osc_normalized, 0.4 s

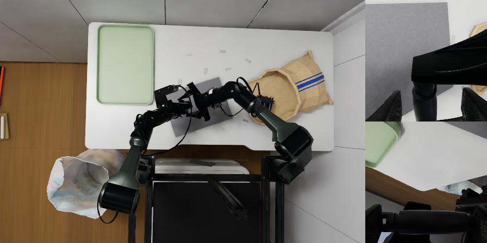R 258 125 167, -19 72 -67, -83 -48 -29, 71. L 262 132 175, 35 -57 -74, 18 -74 65, 45. Camera 160 190 1116, 4 -6 -100, 2 -100 6

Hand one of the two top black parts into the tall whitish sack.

[0.000, 0.000, 0.000, 0.000, 0.000, 0.000, 0.40, 0.000, -0.002, 0.000, 0.000, 0.000, 0.000, 0.11]
